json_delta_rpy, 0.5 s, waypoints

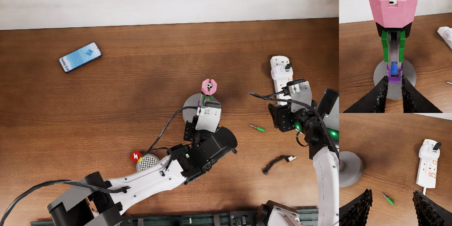R 318 -303 176, 68 16 -71, 23 -97 0, 54. L 307 -83 155, 85 -18 -50, -21 -98 -1, 22. Camera 33 24 906, 35 0 -94, -4 -100 -1

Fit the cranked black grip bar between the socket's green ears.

{"right": {"position": {"x": -0.6, "y": 0.4, "z": 0.1}, "rotation": {"roll": 0.0, "pitch": 0.1, "yaw": 0.1}}, "left": {"position": {"x": -7.7, "y": 5.1, "z": 2.5}, "rotation": {"roll": -0.4, "pitch": 0.2, "yaw": -0.6}}}
